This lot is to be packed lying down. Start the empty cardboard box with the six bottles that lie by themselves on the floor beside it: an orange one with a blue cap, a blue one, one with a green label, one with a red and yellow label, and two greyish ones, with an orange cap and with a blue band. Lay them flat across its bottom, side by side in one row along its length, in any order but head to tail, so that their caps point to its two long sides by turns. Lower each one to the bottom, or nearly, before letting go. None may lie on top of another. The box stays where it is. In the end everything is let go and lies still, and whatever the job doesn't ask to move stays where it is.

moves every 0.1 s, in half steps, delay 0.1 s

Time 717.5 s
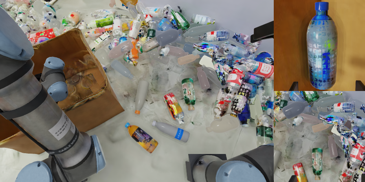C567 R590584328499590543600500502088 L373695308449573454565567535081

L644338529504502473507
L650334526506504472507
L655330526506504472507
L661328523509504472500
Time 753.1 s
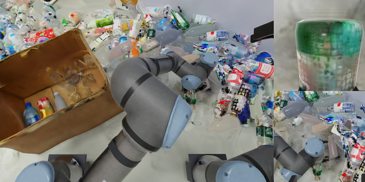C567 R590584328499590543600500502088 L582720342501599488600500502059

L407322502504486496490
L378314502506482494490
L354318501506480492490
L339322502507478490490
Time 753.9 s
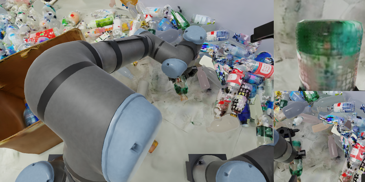C567 R590584328499590543600500502088 L553679343507599492598494517059

L312344501506474489490
L310346499506474489490
L308350499504474487490
L305354499506474486490
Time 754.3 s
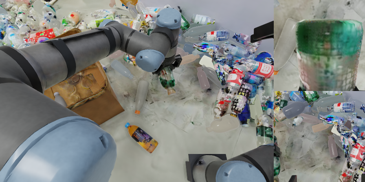C567 R590584328499590543600500502088 L530659343513599496596489527059

L302358499506474486490
L299362499506474486490
L295368498506476486490
L292374498504476484490
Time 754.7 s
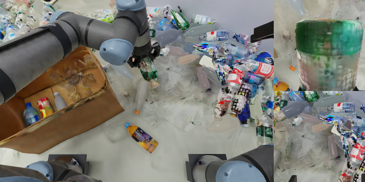C567 R590584328499590543600500502088 L507642344519598500591482537059

L286386498504476484490
L282398499506476483490
L281424500506476483490
L281446500506478483490
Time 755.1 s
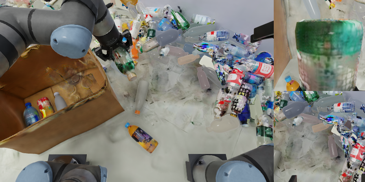C567 R590584328499590543600500502088 L481628344525597504586476545059

L301476500506482483490
L322500499504484484490
L360514498504490487490
L393522497504492490490
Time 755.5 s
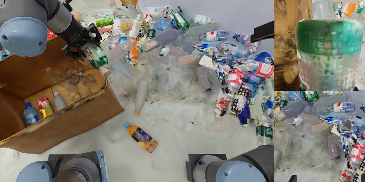C567 R590584328499590543600500502088 L457623345531595508580469552059

L432520497503496494490
L458514497
L477508497
L490504499
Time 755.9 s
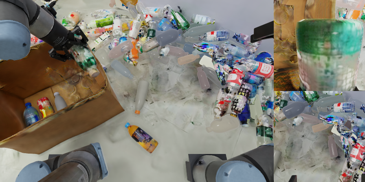C567 R590584328499590543600500502088 L447626345534593510578466553059

L496502499
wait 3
L480512503501496499490
L462522507501494496490
L435552517503492494490
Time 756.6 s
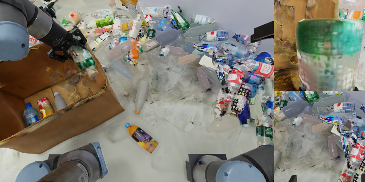C567 R590584328499590543600500502088 L445626345534593511577465553059

L416578524504490493490
L431616512510504496490
L452644500516516499490
L483672486517526500490
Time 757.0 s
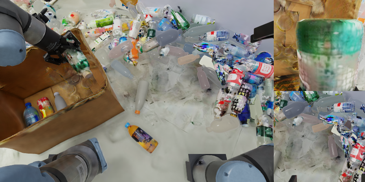C567 R590584328499590543600500502088 L437635347536592514575463554059

L506692477518532499490
L516708482514526494490
L516716490510518487490
L513720501506508483490
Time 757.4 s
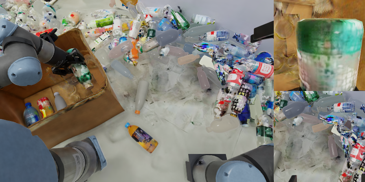C567 R590584328499590543600500502088 L436657345539591516580458542059

L508720511502502479490
L510718516499496479490
L511716520497494480490
L518700521497494483490
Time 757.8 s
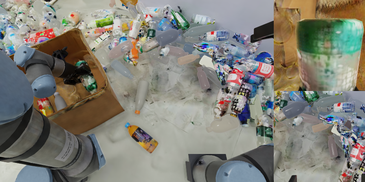C567 R590584328499590543600500502088 L437683347546587517578452540059

L525684520497496486490
L531654517497496492490
L532628516497498494490
L532602513
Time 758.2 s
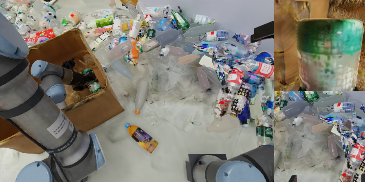C567 R590584328499590543600500502088 L440706349551585517574448542059

L530582513
L525562511
L523550509
L516534507500500500515
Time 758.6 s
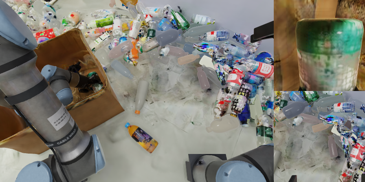C567 R590584328499590543600500502087 L443716351551584516573447543059

L510524504500500500515
L506516503500500500515
L504510501500500500515
L503506500500500500515
